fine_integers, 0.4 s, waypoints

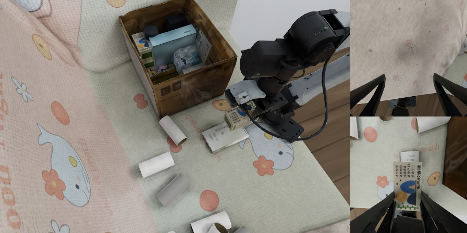R 126 -359 134, 27 -2 -96, -33 -94 -7, 46. L 272 249 304, 47 -1 -88, -2 -100 0, 98. Camera 474 -280 671, -31 -33 -89, -74 67 1
12588,-35922,13361,-30442,5332,-4173,4603,27205,24935,30381,30424,-321,7570,9815

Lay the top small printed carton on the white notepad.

14517,-37121,7461,-30408,4691,-5165,4187,27203,24940,30396,30425,-322,7579,9820
